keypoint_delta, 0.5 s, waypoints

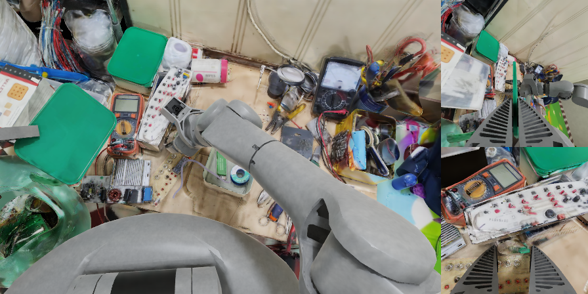R -60 814 327, -30 91 29, 61 -5 79, 68. L -307 544 221, 75 53 39, 63 -75 -20, 9. Camera 835, 7 94 35, 100 -7 0

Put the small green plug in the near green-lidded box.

R499499500506499511489500492 L500500500494507502505494499
